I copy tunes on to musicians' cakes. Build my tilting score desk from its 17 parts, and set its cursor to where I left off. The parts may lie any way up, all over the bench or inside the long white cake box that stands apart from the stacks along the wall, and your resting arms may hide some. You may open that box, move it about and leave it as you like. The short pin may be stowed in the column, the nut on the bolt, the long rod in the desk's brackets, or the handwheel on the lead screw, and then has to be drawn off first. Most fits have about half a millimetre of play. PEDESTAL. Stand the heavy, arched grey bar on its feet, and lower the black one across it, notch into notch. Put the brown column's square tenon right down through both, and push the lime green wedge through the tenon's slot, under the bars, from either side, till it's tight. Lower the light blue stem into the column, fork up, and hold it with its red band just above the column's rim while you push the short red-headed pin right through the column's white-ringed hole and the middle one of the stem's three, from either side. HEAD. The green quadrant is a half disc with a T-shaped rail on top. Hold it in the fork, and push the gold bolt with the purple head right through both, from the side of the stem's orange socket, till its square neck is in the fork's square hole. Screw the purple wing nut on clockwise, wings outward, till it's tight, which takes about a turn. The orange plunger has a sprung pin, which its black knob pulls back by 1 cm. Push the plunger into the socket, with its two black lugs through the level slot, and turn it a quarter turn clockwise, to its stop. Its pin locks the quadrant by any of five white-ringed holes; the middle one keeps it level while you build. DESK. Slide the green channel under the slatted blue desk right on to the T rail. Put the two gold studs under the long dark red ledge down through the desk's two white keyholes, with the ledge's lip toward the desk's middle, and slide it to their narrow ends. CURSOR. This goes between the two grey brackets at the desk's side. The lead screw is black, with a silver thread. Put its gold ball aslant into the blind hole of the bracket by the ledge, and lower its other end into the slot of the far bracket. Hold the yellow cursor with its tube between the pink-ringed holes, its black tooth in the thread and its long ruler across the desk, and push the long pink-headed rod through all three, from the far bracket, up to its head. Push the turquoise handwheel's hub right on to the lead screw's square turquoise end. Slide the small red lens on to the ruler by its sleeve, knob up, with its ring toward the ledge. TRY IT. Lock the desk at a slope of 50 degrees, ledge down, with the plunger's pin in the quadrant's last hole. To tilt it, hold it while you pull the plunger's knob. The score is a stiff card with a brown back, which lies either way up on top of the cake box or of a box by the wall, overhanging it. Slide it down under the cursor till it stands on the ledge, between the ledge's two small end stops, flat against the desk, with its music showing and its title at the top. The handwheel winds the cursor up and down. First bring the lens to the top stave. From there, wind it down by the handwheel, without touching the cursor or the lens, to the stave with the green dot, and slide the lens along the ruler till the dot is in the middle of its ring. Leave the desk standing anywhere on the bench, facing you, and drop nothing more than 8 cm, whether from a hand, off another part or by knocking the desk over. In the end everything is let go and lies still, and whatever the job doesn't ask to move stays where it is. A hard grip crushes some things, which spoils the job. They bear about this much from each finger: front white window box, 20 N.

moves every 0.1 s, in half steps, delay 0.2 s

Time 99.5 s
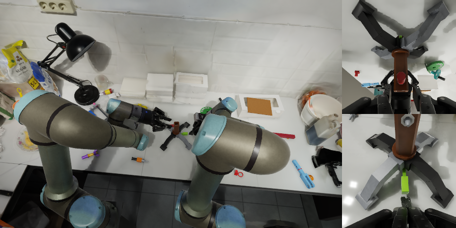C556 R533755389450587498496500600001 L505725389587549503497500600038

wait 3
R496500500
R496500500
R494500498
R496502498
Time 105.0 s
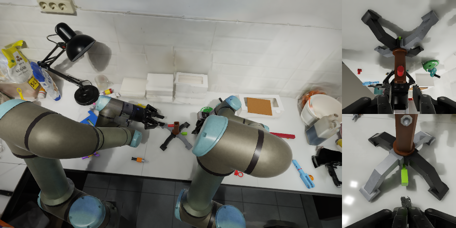C556 R537752390450587498496500600001 L495718388586550504496500600038

hold
L506510500498500500491
L512522499494500500491
L516530499492498500492
L512522501
L512520501496500498500
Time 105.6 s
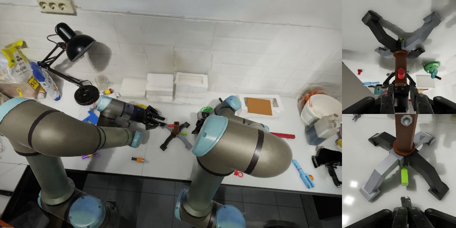C556 R537752390450587498496500600001 L497722388586550502496502600029

L510520502496500498500
L512522501494500498500
L510518502
L510516502496500500500
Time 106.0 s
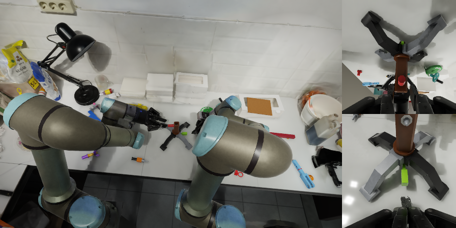C556 R537752390450587498496500600001 L499725388587550502495505600029

L508510500
L508508502
L510506502
L512506501
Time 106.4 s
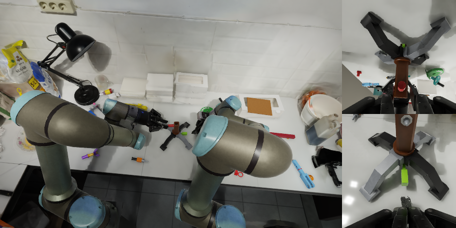C556 R537752390450587498496500600001 L500728388587550501495507600029

L512506501
L510506502
L510506502
L510504500
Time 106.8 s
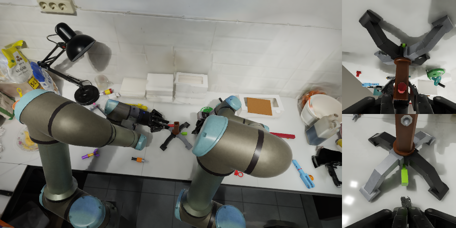C556 R537752390450587498496500600001 L502729388587550501495507600029

L508504500
L508504502
L506504502
L506502502
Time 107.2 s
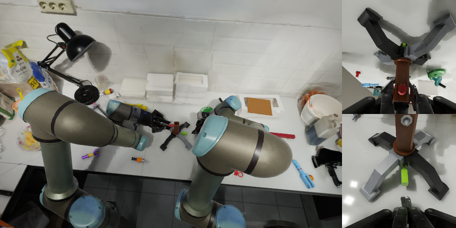C556 R537752390450587498496500600001 L503730388587550501495507600029

L506502500
L506502500
L506504502
L506504502
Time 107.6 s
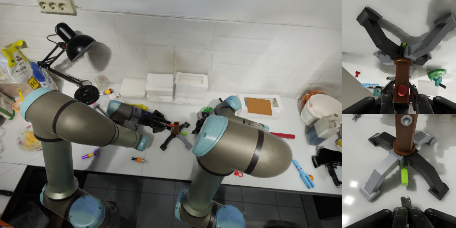C556 R537752390450587498496500600001 L504730388587550501495507600029

L506504502
L506502500
L506502502
L506502502
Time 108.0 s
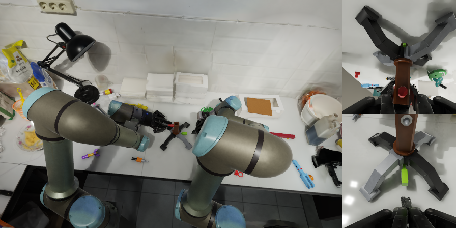C556 R537752390450587498496500600001 L505731388587550501495507600029

L504502502
hold
hold
L502500500500500500471
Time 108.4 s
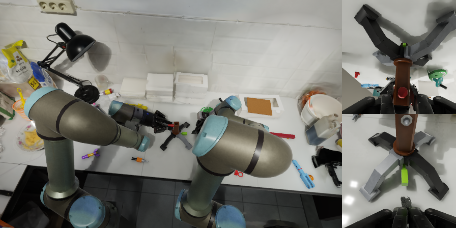C556 R537752390450587498496500600001 L506731388587550501495507600029

L502500500500500500471
L502500500500500500472
L500500500500500500486
L500500500500500500486
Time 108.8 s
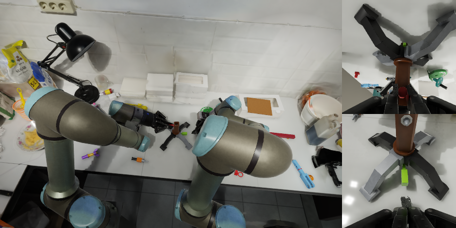C556 R537752390450587498496500600001 L506731388587550501495507600014

L500500500500500500486
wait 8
L498500500
L496500500
L496500500
L494500500
L494500498
L494500498
L496500500
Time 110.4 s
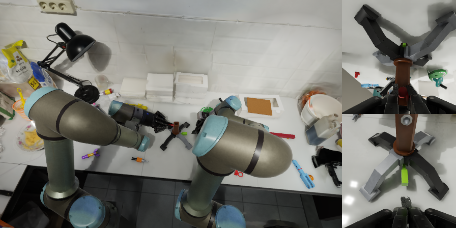C556 R537752390450587498496500600001 L505731388587550500495507600014

hold
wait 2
L490500498
L482500499
L478500499
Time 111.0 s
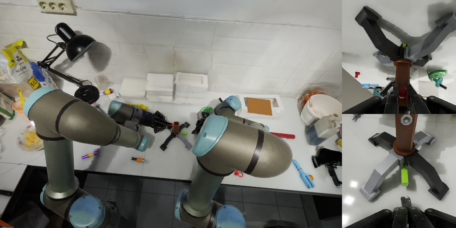C556 R537752390450587498496500600001 L505731388587550501495507600014

L482500499
L482498499
L484498499
L486498499
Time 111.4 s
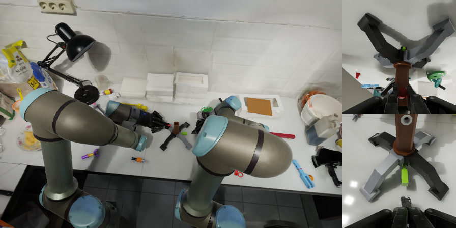C556 R537752390450587498496500600001 L501731388587550501495507600014

L488500499
L488500499
L488498499
L490498498
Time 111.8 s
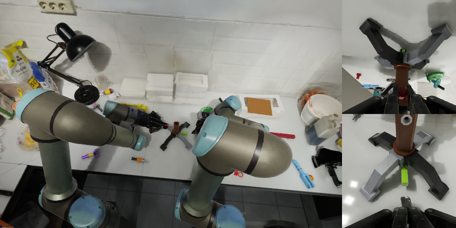C556 R537752390450587498496500600001 L499731388587550501495507600014

L490498498
L492500498
L494498498
L496498498
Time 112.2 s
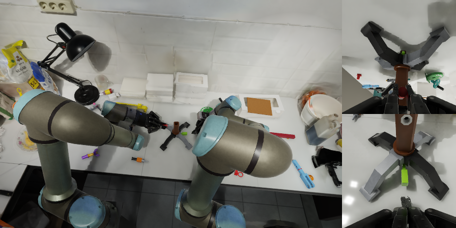C556 R537752390450587498496500600001 L497731388587550501495507600014

L494498498
L494498500
L494498500
L496498498
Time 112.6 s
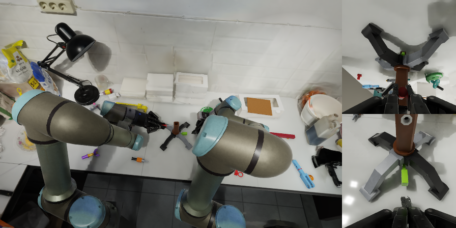C556 R537752390450587498496500600001 L496731388587550501495507600014

L494498498
L494498498
L494498500
L496498498
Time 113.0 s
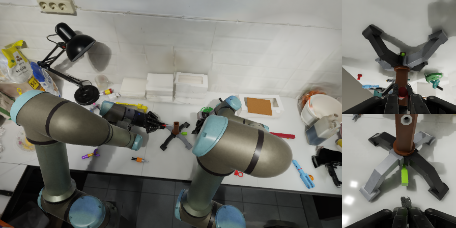C556 R537752390450587498496500600001 L495731388587550501495507600014

L494498498
L494498498
L496498500
hold
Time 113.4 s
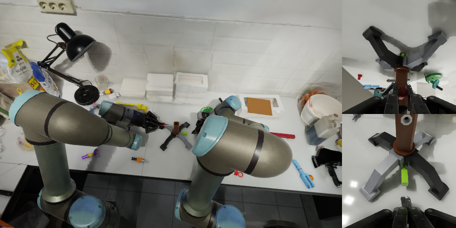C556 R537752390450587498496500600001 L494731388587550501495507600014

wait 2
R510500502500504500500
R536498508502510500500
R575498514502518500500
R615496518500526498500
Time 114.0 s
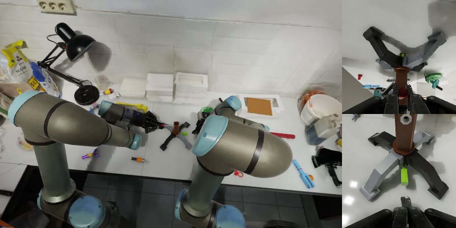C556 R539752390450587499498500600001 L494731388587550501495507600014

R653496516500532498500
R689496509500540498500
R716496493500546498500
R737494472500552498500
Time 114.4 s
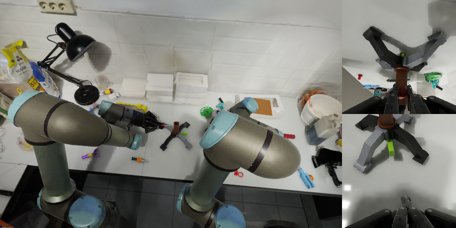C556 R565751393452587510518499598001 L494731388587550501495507600014

R752494445500556498500
R758494417500558498500
R755494387498558498500
R743494362498558498500
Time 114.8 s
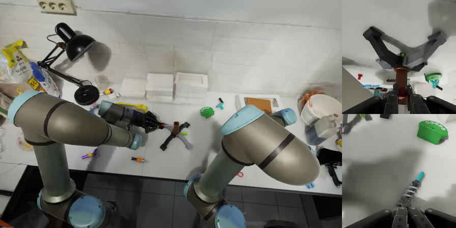C556 R610750385459588526550498586001 L494731388587550501495507600014

R726494339498558498500
R705494322500556498500
R679494311500554498500
R649494310498550498500
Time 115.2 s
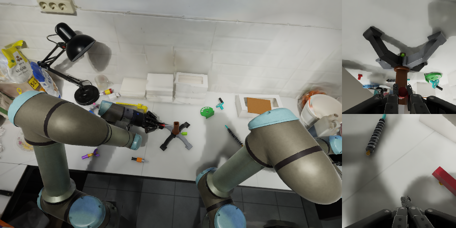C556 R653749356473589538579498562001 L494731388587550501495507600014

R619494318498546500500
R594496333498540500500
R569498358500532500500
R545498394500522500500
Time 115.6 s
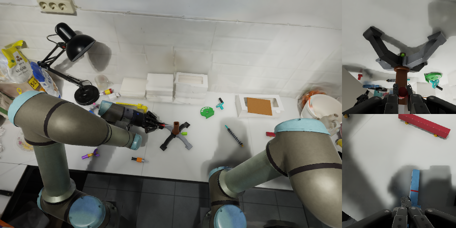C556 R677747323486589543593498536001 L494731388587550501495507600014

R525498435500514500500
R511500471500506500500
R502502494
hold
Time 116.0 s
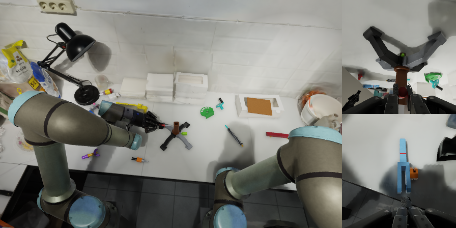C556 R684747308491589545597497525001 L494731388587550501495507600014

hold
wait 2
R497508510498500502540
R495514520498500502540
R493518528498500502540
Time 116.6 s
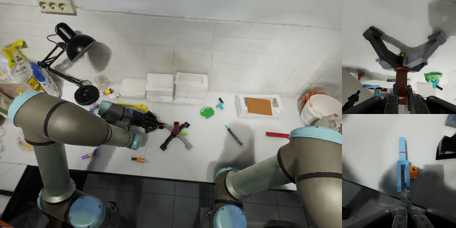C556 R684747308491589544597497525001 L494731388587550501495507600014

R495514522500500502530
R495514522500500502517
R493514524
R493516528500500502500
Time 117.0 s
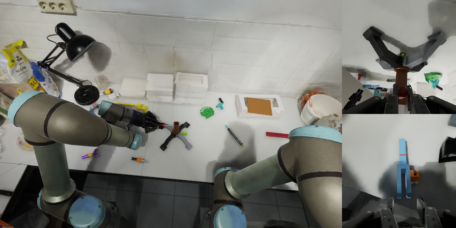C556 R683750313490589544597499525044 L494731388587550501495507600014

R493514522
R497520518
R497524514
R497524514
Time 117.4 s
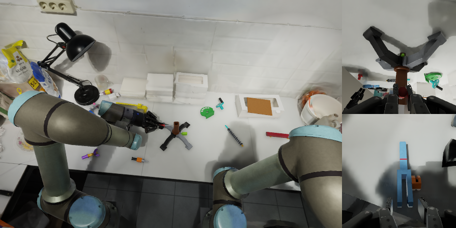C556 R682753317489589544597500525044 L494731388587550501495507600014

R497520510
R498518510
R496516508
R496512508
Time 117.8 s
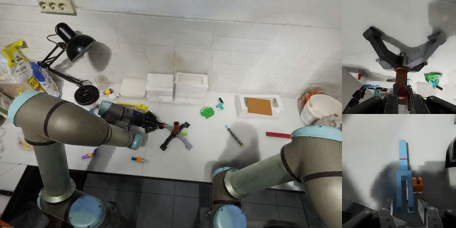C556 R681757319489589544597500525044 L494731388587550501495507600014

R498508506
R498506504
hold
hold
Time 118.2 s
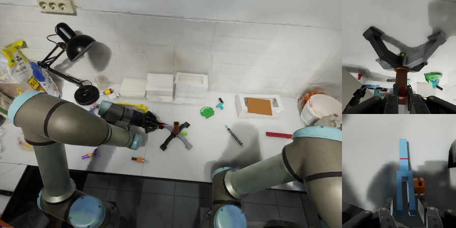C556 R681758320489589544597500525044 L494731388587550501495507600014

R500500502500500500460
R500500502500500500460
R500500502500500500460
R500500500500500500471
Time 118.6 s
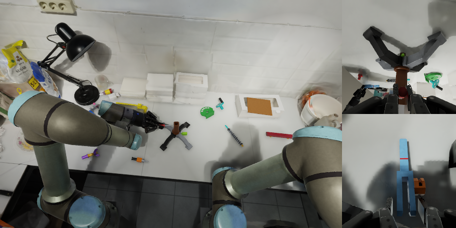C556 R681758320489589544597500525029 L494731388587550501495507600014

R500500500500500500471
R500500500500500500471
hold
hold
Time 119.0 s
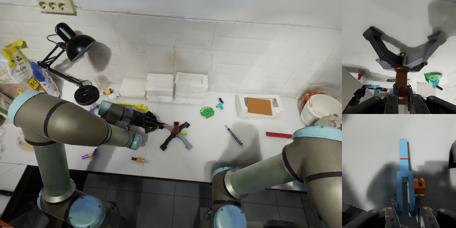C556 R681758320489589544597500525029 L494731388587550501495507600014

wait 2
R500492500
R500482500
R502460500
R502444500
R502434500
R500434500
R502458500
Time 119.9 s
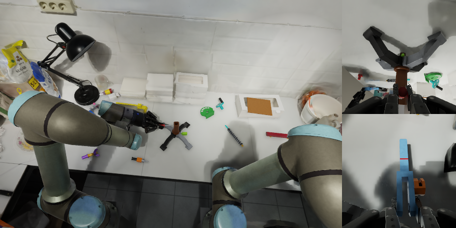C556 R681750320489589544597500525029 L494731388587550501495507600014

R500482500
hold
hold
R498492510498496498490
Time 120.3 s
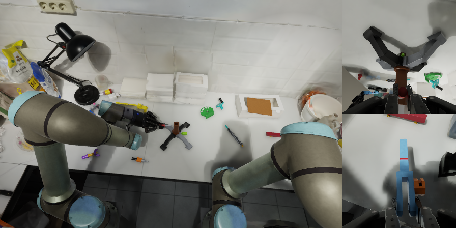C556 R681745320489589544597500525029 L494731388587550501495507600014

R494476542495480488490
R486450587493456474490
R473422634492434460490
R454398666494418452490
R429380692493408444490
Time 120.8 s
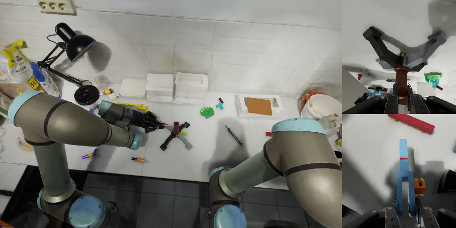C556 R678738333491592538588489547029 L494731388587550501495507600014

R404366701495402440490
R378356698497402438490
R361352681499406442490
R354360657501414446490
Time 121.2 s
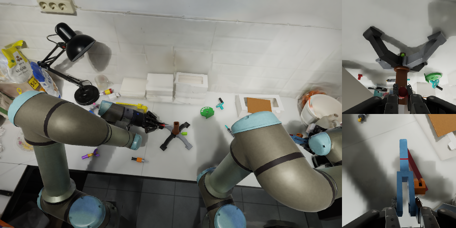C556 R662714369504594534536467587029 L494731388587550501495507600014

R360376627504428454490
R384402592504444464490
R425436554503466478490
R467470522502484490490
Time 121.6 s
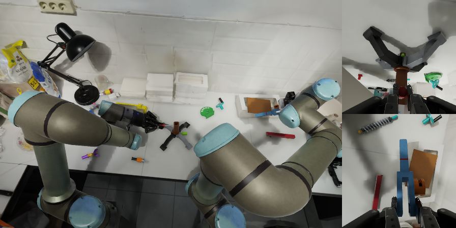C556 R636692394515591540481463591029 L494731388587550501495507600014

R492492504
hold
hold
hold
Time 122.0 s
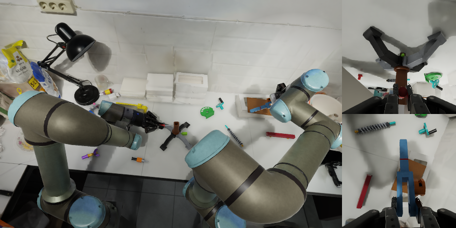C556 R632688397516590542473463589029 L494731388587550501495507600014

R492500504500498498490
R463504520502488492490
R418508542503474482490
R371512558505458472490
R331512564508448466490
R297510560512442461490
R268508548516436459490
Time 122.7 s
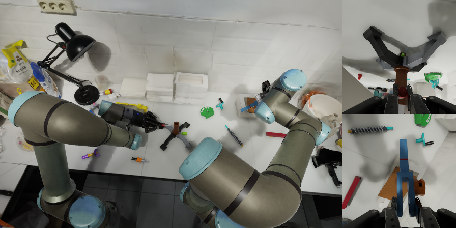C556 R612690407519585548448467579029 L494731388587550501495507600014

R249504524520434457490
R240500497524432457490
R244494467526436459490
R259490442528440463490
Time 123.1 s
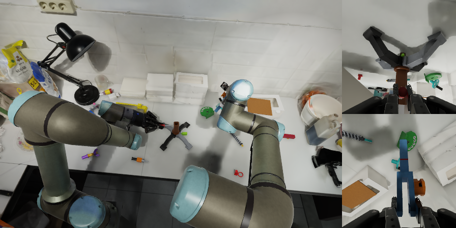C556 R567691413517573566414478546029 L494731388587550501495507600014

R284488423528444469490
R317486413527452475490
R356486415523460481490
R396490429517472485490
